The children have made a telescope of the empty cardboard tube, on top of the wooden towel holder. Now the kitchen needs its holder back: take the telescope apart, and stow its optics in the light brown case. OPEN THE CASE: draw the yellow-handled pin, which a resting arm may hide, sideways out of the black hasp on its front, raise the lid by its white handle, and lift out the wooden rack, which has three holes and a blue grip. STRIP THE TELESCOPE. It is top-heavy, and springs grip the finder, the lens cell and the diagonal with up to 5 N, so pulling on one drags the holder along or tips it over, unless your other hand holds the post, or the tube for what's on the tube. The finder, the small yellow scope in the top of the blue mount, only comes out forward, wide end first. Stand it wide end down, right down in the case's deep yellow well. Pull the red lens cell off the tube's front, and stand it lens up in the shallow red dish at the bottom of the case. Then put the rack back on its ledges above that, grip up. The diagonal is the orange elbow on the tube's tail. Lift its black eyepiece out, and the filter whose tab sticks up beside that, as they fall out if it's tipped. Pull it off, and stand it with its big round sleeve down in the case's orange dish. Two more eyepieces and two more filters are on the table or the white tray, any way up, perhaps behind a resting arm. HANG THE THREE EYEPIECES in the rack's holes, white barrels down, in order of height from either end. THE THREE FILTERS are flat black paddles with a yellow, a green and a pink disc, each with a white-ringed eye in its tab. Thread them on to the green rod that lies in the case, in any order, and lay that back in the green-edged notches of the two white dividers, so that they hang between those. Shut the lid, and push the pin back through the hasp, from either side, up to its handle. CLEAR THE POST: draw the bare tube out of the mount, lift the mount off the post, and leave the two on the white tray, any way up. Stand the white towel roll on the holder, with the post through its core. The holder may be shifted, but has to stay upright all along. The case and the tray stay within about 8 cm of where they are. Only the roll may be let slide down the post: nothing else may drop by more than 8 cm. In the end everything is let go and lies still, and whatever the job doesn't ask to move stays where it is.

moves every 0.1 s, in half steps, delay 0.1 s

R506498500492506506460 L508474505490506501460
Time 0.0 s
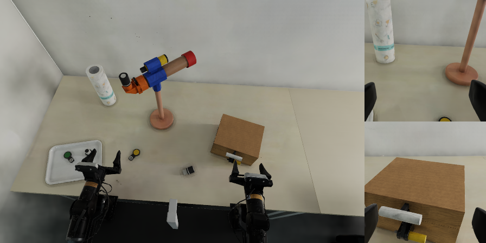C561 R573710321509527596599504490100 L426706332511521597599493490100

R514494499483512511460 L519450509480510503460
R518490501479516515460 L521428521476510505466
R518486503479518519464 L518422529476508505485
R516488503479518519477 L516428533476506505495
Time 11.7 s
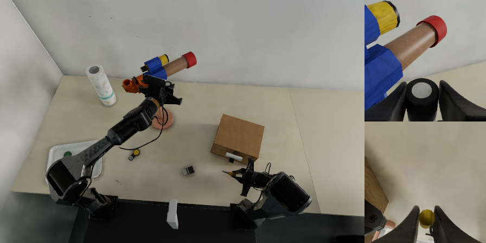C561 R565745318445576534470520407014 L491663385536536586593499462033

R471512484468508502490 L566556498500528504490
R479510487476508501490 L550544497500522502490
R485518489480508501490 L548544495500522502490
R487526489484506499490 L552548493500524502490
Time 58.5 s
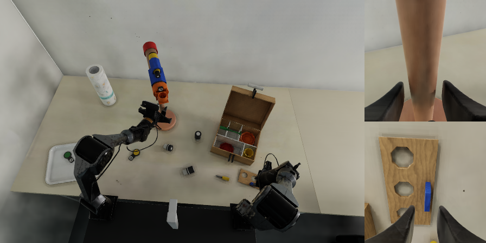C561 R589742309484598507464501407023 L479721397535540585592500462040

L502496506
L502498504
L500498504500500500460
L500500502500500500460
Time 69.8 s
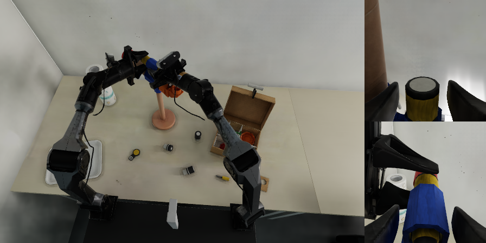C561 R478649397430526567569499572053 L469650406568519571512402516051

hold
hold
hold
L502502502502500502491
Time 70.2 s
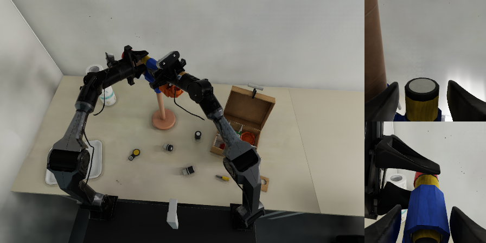C561 R478649397430526567569499572051 L469650406568519571512402516051

L502500500502500500491
hold
hold
hold
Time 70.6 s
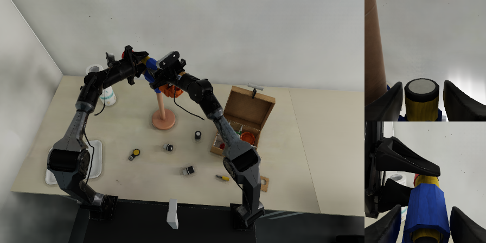C561 R478649397430527567569499572051 L469650407567519571513402515043

hold
hold
hold
R500500500500500500460
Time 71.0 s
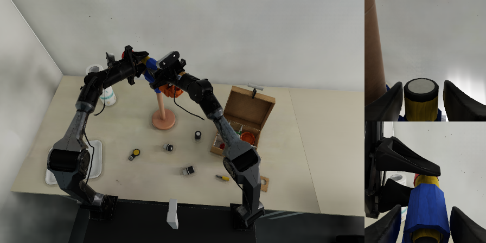C561 R478649397430527567569499572051 L469650407568519571512402514043

R502500500500500500460
R500500500500500500462
R500500500500500500462
R500500500500500500462
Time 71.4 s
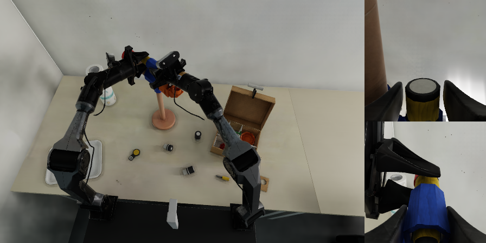C561 R478649397430527567569499572039 L469651407568519571512402515043

L500500500500500500460
L500500500500500500460
L500500500500500500466
L500500500500500500466
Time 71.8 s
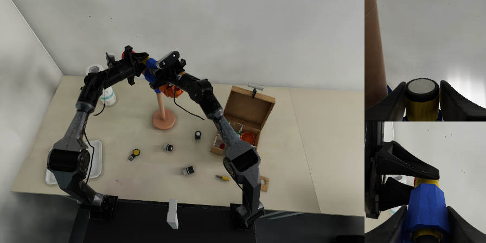C561 R478649397430527567569499572039 L469651407567519571512402514034

L500500500500500500466
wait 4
L487500513
L474500526
L462498536
L449498547
L441498552
L441498552
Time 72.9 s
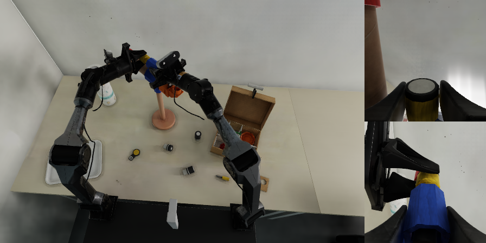C561 R478649397431527567569499572039 L466651411569519569513402514034

L454498537
L464498528
L473496522
L475494520
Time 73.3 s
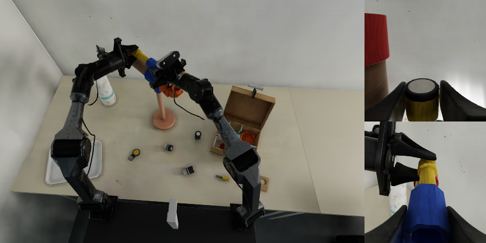C561 R478649397431527567569499572039 L458651418566518573511402515034

L481496513
L483496511
L485496511
L483496511
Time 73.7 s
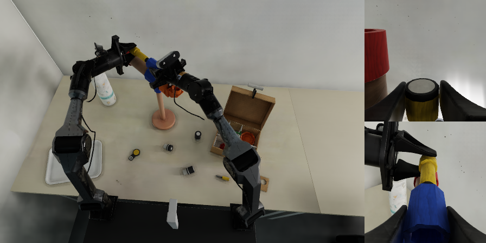C561 R478649397431527567569499572039 L455651421567518572511402515034

L483498511500502502490
L483498511
L483498511
L486496507
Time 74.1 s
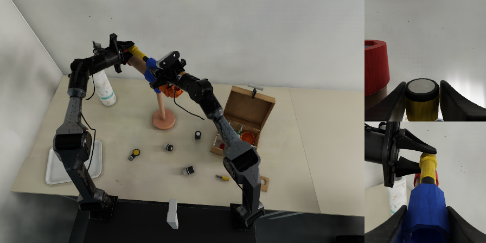C561 R478649397431527567569499572039 L453651423567518571512402514034

L492496500
L496496498
L496496498
L496496498
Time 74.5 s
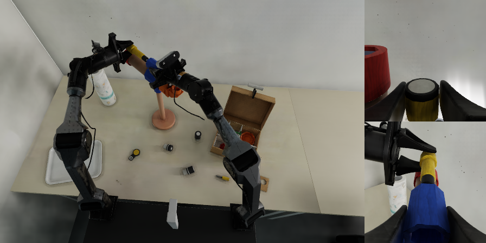C561 R478649397431527567569499572039 L452651424567519571512402514034

L496496498
L496498498
hold
hold
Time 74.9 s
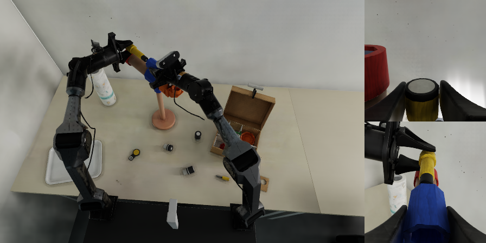C561 R478649397431527567569499572039 L452650423568519571512402514034

hold
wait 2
R500500498500500500520
R500500500500500500520
R500500500500500500517
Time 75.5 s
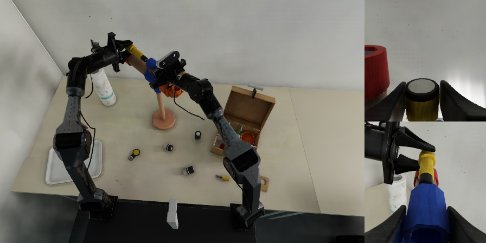C561 R478649397430527567569499572048 L452650423568519571512402515034

hold
hold
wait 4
R521492483500502502500 L483502477494500498490
R542486465 L463504454490500497490
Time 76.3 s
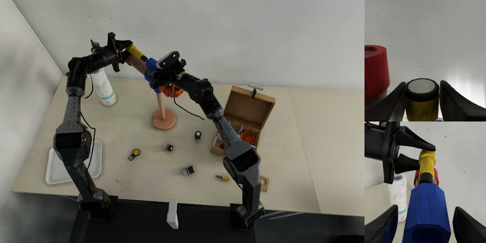C561 R478650397431527567569499572057 L452651423568519571512402515034

R540482467 L465502454490500497490
R554476469502510508500 L482506441486496493490
R566478468501516512500 L500514430479494491490
R574482467501518514500 L511524419475494490490
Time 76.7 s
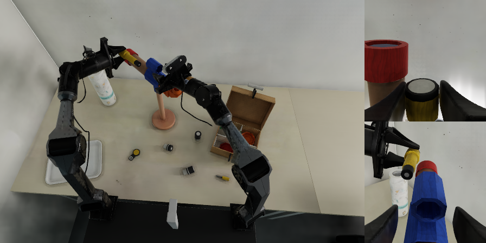C561 R485648390432527568570499571057 L446653416567524571511403523034

R576484467501520516482 L522532427475490491490
R576490465501520516482 L530542434478488495490
R576496463501520514491 L538548442478486497490
R555496477501514510500 L528534460486490499490
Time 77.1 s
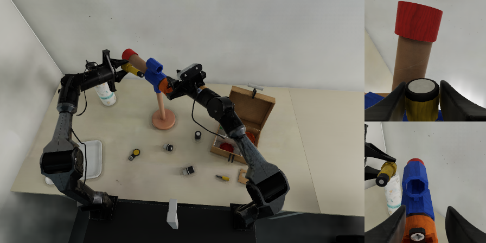C561 R497647383437523574577504564041 L450659403565531569505407537034

R553506481499516512500 L526534460488490499490
R557518478499520514500 L525540454488488499490
R567528474497524516500 L531550444484488499490
R551518483499518514500 L521536459488490501490
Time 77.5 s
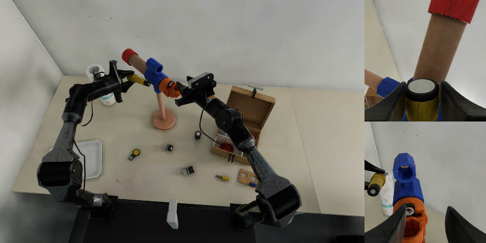C561 R506649378443521579582508557041 L455666395562537569502411546034

R540528496499520516500 L526536464490494501490
R536544504499522516500 L534542464492496500490
R536558506497524520500 L543554457490496501490
R524542503497518516500 L532540468494498500490
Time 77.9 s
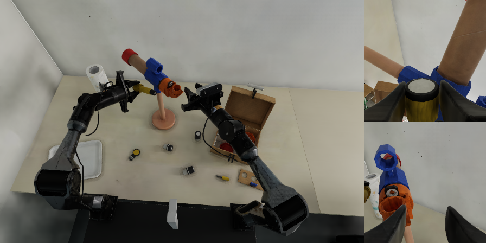C561 R513656376451518585587514547041 L460673388560543567501415553034

R516544501501516520500 L534536472494500500490
R514550501503518522500 L542540473496502502490
R512564501504518526500 L556548468494504502490
R508546502503512518500 L541534477
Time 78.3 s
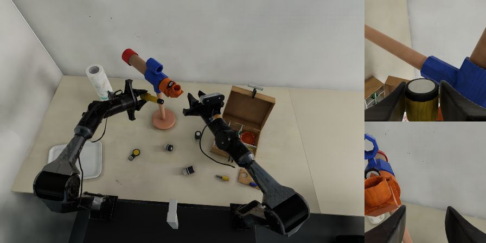C561 R516665376459515590590524538041 L467681383561546564503418557034

R483538487505498522500 L535530478496502500490
R460536470508486528500 L535534476496502500490
R462528474505486524500 L527528480
R452522469503478522500 L513516489
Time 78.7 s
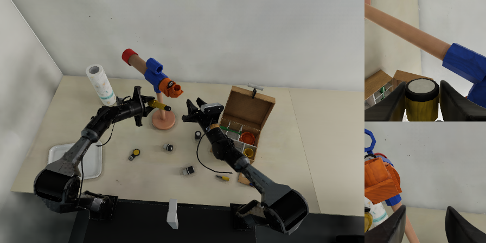C561 R514672373457507590586534538041 L474686379563549561505420559034

R448516463501472518500 L502506498
R454514467499476516500
R456516469497476512500
R460516470497478510500
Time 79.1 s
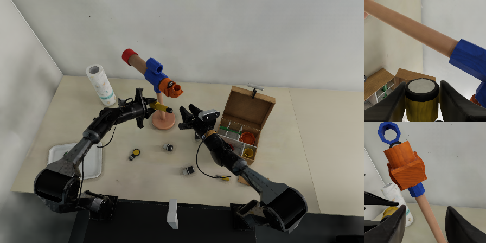C561 R507675367446502584577541549041 L475687378563549560505420560034

R464516472495480510500
R468516476495482508500
R475514482496486506500
R479512485496488504500
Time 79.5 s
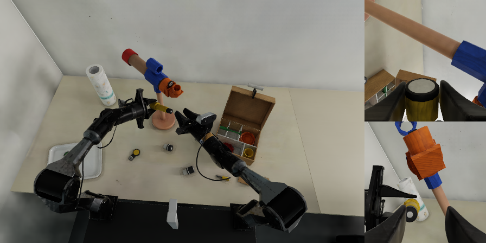C561 R502676363438501578569546555041 L475688378562549561505420560034

R481512487496490504500
R483512487496490502500
R483514487496490502500
R483514487494490502500
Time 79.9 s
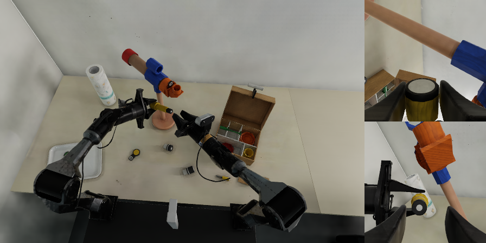C561 R500677361434501575566548558041 L475688378562549561505420559034

R487512489496492502500
R492510495496496502500
R494508498
R496508500
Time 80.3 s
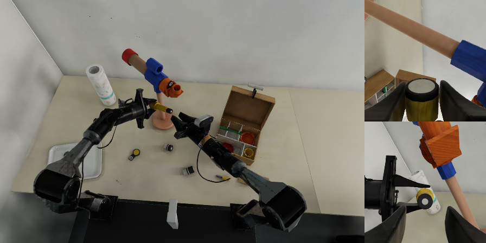C561 R499678359431501573563550559041 L475688378562549561505420559034

R496506500
R496506500
R498506500
R498504500
hold
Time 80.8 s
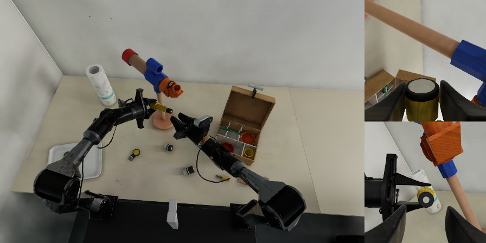C561 R498678359431502572563550559041 L475688378562549561505420559034

hold
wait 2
R489500515
R480500525
R478496525
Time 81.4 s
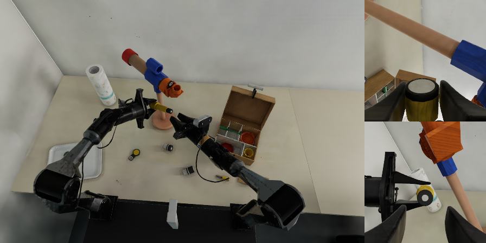C561 R497680360431503572563551559041 L475688378562549561505420559034

R479490523502500498500
R481488521
R481490519
R483496517
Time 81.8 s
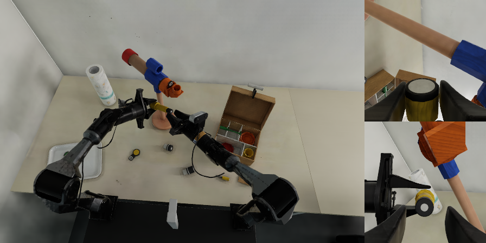C561 R494679364431502572563551559041 L475688378562549561505420559034

R489496515
R491496515
R489496515
R487496515
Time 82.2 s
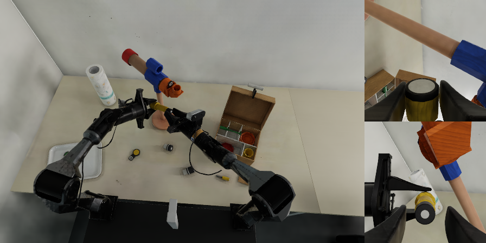C561 R492679366431503572563551559041 L475688378562549561505420559034

R491494513
R495494508
R498494504
R500496504502502496490
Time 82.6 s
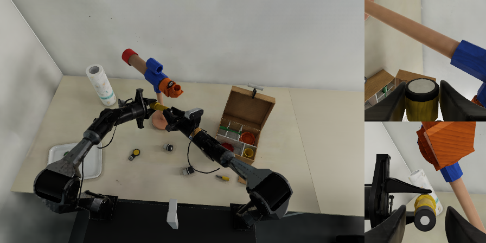C561 R490679367431503572563551559041 L475688378562549561505420559034

R500496504502502496490
R500494504502502498495
R498494502
R498496500
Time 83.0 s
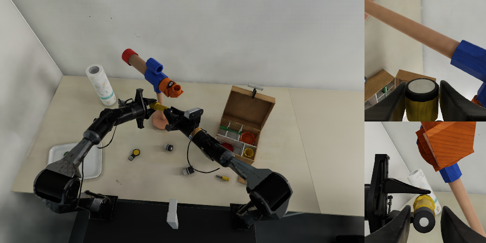C561 R490679367431503572564550558031 L475688378562549561505420559034

hold
R500500500500500498469
R500500500500500500469
R502500500500500500478
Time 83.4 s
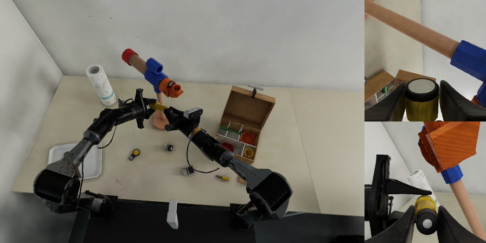C561 R490679367431503572564550559023 L475688378562549561505420559034

R502500500500500500478
R500500500500500500478
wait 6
L502500500500500500518
L500500500500500500518
L500500500500500500515
hold
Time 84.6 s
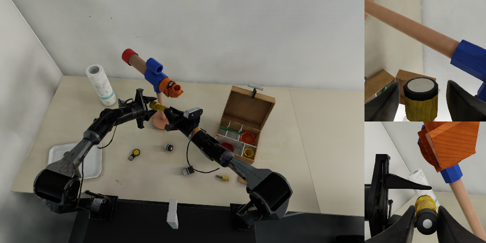C561 R490679367431504573564550558022 L475688378562549561505420559050

hold
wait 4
L483488485
L468476470
R525502516498508494490 L461472460
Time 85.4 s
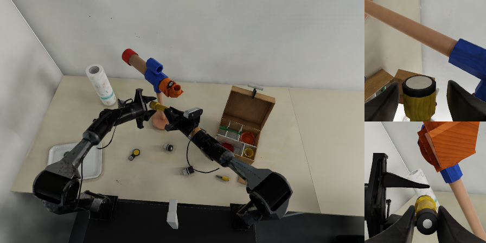C561 R490679367431504573564550558022 L474686377562548562504419558051

R552508533497518490490 L461478458
R573512542493526484490 L476492471
R585512543493528484490 L487504485
R583512539491528485490 L496510492
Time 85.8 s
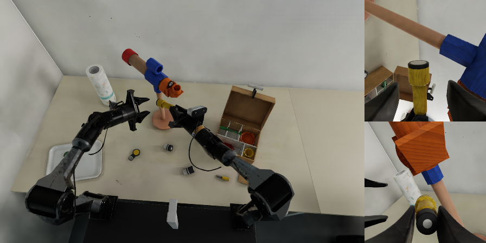C561 R497681372438509578572547551022 L469681372562547562504418558051

R586514533489526485490 L498510496
R588518527487524483490 L498508496
R588518525487524483490 L498508496
R589520517485522483490 L498508498
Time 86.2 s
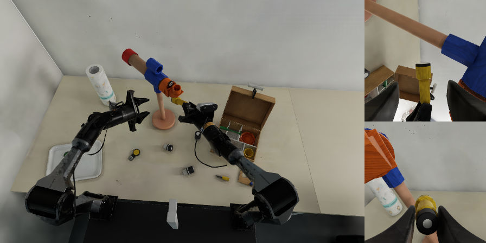C561 R511684377451519585582542538022 L468682372563548562504419558051

R591522512483522485490 L500506498
R591522508481522485490
R590524500479522485490
R592524494479520485490
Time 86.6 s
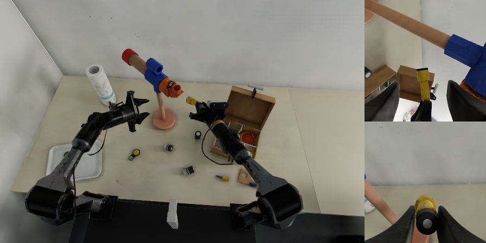C561 R525687380464531588590537524022 L468682371563548561505419559051

R592522492479520487490
R589522486479520487490
R589524480477520487490
R587524477477518487490
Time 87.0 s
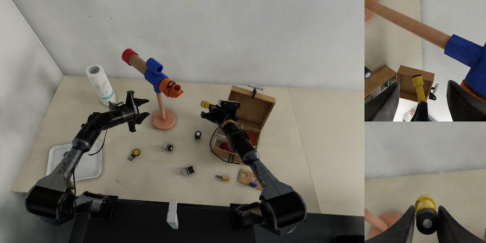C561 R540691379476543587594533509022 L468682371563548561505419559051

R586524469475520490490
R584524463475520491490
R584522461475518491490
R579524453474516494490
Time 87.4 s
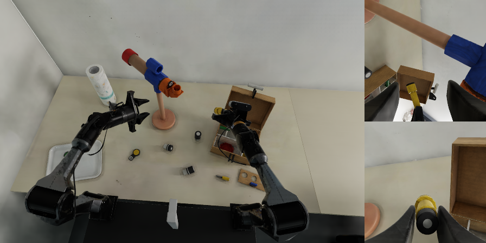C561 R554694374488555583596527495022 L468682371563549561505419559051

R573526443472514496490
R566526440470514498490
R562532436468510500490
R560536432466506502490
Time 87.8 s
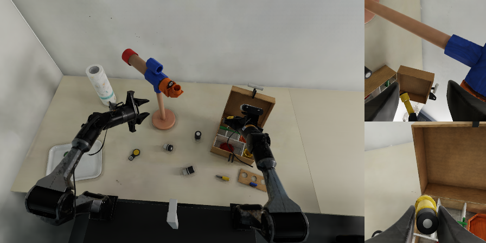C561 R566698366497567574596523483022 L468682371563549561505419559051

R556534434468504504490
R554536439468504506490
R556538440470502508490
R559538444470502508490
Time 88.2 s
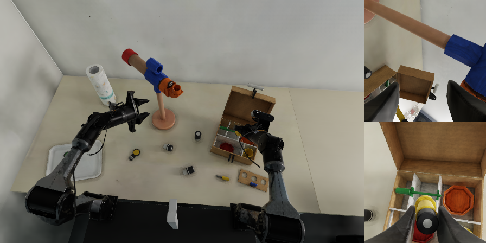C561 R577703356498579561595521476022 L468682371563549561505419559051

R538526462480500507490
R530524466483500509490
R530520466485500511490
R530520464485500513490
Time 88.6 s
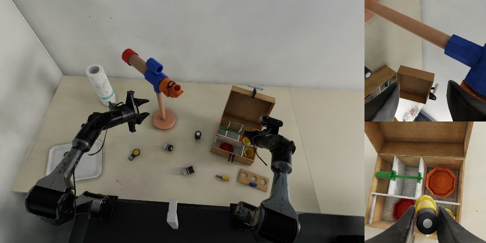C561 R584707349496585553594521473022 L468682371563549561505419559051

R524518468485500511490
R518514475489500511490
R513512481491500509490
R507514486495500508490
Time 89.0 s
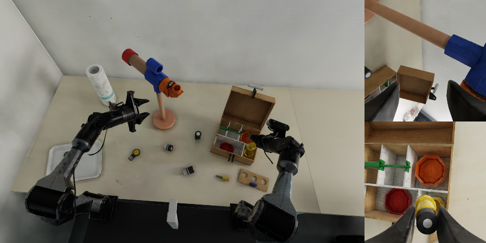C561 R589710345493588547593523470022 L468682371563549561505419559051

R501516490494498506490
R500520492496498506490
R497524490495500508490
R497526488495500508490
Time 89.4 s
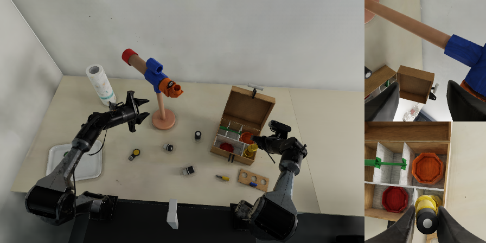C561 R591711344492588546593524471022 L468682371563549561505419559051

R497522490496500506490
R498516492496500504490
R498512496
R498510496
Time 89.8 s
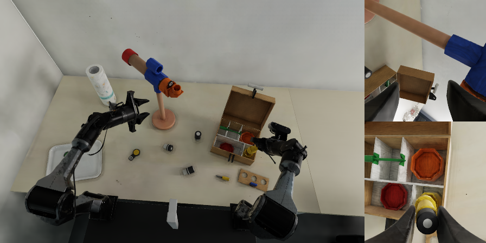C561 R591713343490589545592525471022 L468682371563549561505419559051

R498508496
R498508496
R498508496
R496506498
R498502498
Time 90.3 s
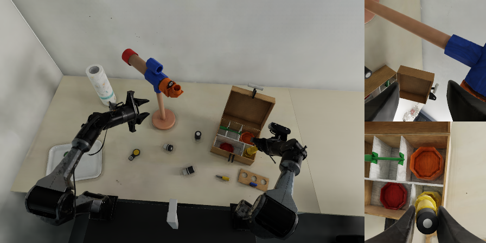C561 R591714343490589544592525470022 L468682371563549561505419559051

hold
hold
R498508500498500500490 L516508495500510508500
R496518500496498500490 L532516492503520514500
R496516502 L547526485503532522500
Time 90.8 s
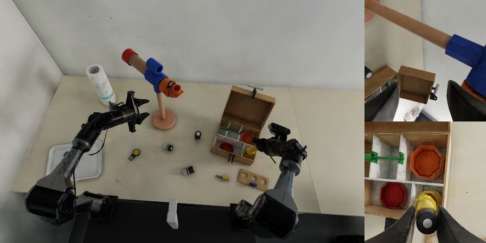C561 R591715343489589544592526470022 L469683371563550560507419559051

R498510502 L559530482506538528500
L563532478508542530500
L561534476510544529500
R504500500 L557534476512544529500
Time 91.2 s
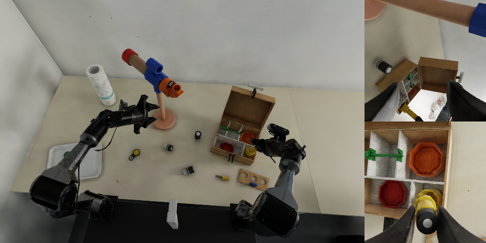C561 R590716342489590543592526470022 L478689368566558548530421554051

R508500500 L557534474512546527500
R512500497 L554536473512546527500
R514500497 L552536471510546527500
R510504497 L550536469512544527500
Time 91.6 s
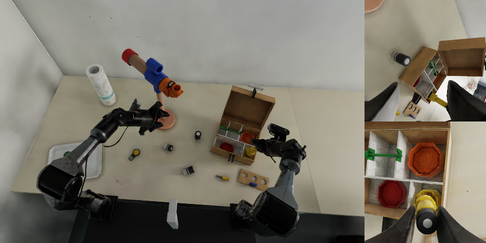C561 R591716342489590543592526470022 L486696363567566534554426540051

R508508498 L550536469512544525500
R506510498 L546538467512546525500
R504512498 L544538467512546525500
R498510500496502492490 L542538465512546525500
